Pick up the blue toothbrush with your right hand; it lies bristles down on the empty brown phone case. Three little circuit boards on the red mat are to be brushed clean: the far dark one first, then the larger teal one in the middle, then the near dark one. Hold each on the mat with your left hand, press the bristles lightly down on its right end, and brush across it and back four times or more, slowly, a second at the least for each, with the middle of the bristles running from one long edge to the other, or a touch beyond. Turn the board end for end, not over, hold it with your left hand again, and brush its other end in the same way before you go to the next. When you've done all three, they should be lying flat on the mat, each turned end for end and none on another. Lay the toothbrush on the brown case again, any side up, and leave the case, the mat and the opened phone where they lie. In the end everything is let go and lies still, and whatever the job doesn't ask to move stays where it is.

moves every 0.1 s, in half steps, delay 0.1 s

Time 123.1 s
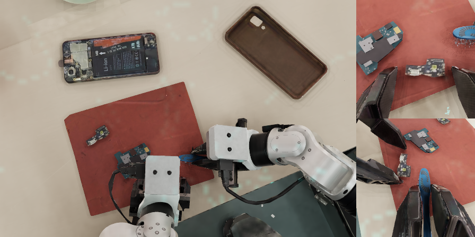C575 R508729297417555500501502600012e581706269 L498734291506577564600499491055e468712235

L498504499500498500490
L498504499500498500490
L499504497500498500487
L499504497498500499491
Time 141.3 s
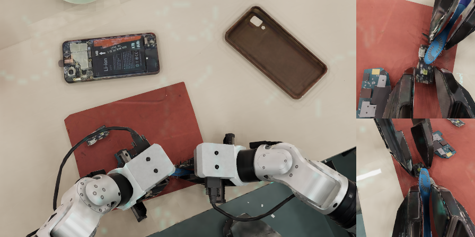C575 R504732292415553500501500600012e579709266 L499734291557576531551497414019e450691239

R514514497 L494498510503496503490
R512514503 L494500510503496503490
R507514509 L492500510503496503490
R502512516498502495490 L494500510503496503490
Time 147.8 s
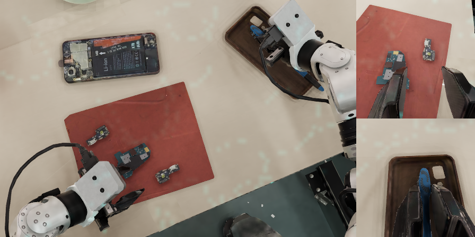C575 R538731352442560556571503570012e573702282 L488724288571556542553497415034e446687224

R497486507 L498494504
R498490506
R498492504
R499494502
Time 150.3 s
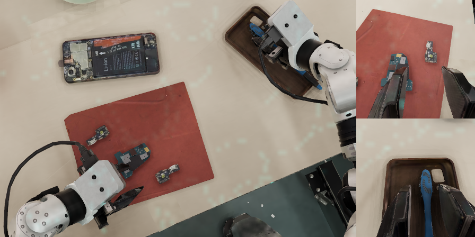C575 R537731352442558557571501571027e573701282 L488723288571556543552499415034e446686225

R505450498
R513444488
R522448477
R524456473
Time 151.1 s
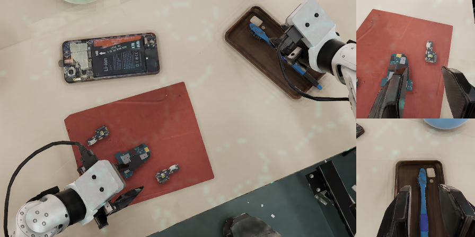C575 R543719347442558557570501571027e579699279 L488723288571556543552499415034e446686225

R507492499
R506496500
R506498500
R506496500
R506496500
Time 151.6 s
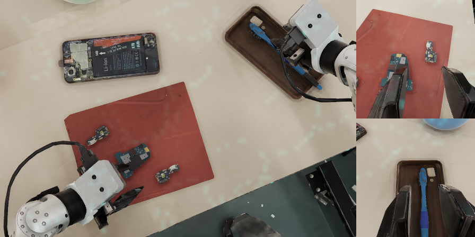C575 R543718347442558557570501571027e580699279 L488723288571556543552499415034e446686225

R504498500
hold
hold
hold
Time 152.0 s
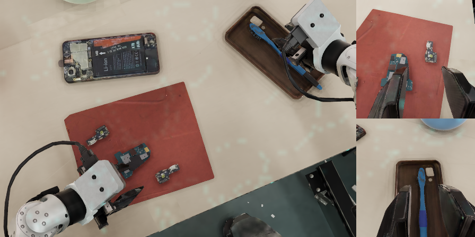C575 R543718347442558557571501571027e580699279 L488723288571556543552499415034e446686225

hold
hold
hold
hold
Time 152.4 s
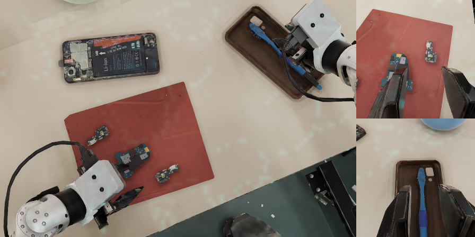C575 R544718347442558557571501571027e580699279 L488723288571556543552499415034e446686225

hold
hold
hold
hold
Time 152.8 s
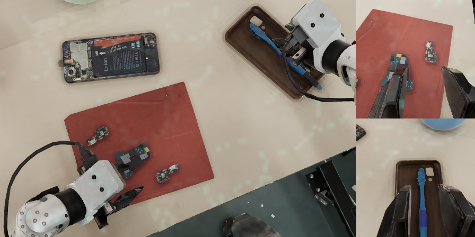C575 R544718347442558557571501571027e580699279 L488723288571556543552499415034e446686225

hold
hold
hold
hold
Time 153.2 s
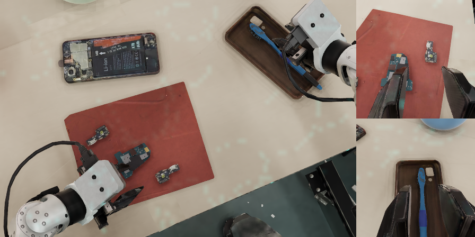C575 R544718347442558557571501571027e580699279 L488723288571556543552499415034e446686225

done
